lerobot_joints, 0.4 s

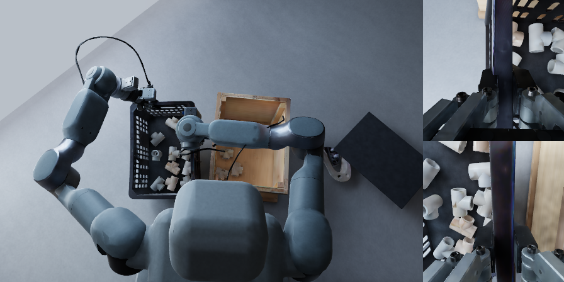R joints 8 82 -65 90 148 -7 78, 412 110 284, 17 5 -98, 6 -100 -4, 15. L joints 9 -41 27 -63 -12 4 74, 556 251 305, 7 -55 -83, -100 -5 -6, 11. Camera -13 6 1585, 32 2 -95, 5 -100 -1
{"right_j1.pos": 7.6, "right_j2.pos": 81.9, "right_j3.pos": -65.0, "right_j4.pos": 90.2, "right_j5.pos": 148.1, "right_j6.pos": -6.8, "right_j7.pos": 77.9, "right_grip.pos": 15, "left_j1.pos": 9.3, "left_j2.pos": -41.0, "left_j3.pos": 27.1, "left_j4.pos": -63.4, "left_j5.pos": -11.6, "left_j6.pos": 3.9, "left_j7.pos": 74.2, "left_grip.pos": 11}

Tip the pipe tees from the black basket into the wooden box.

{"right_j1.pos": 14.4, "right_j2.pos": 78.5, "right_j3.pos": -62.3, "right_j4.pos": 91.9, "right_j5.pos": 148.0, "right_j6.pos": -12.1, "right_j7.pos": 73.8, "right_grip.pos": 0, "left_j1.pos": 0.7, "left_j2.pos": -37.8, "left_j3.pos": 26.9, "left_j4.pos": -70.2, "left_j5.pos": -9.3, "left_j6.pos": 12.7, "left_j7.pos": 74.4, "left_grip.pos": 0}
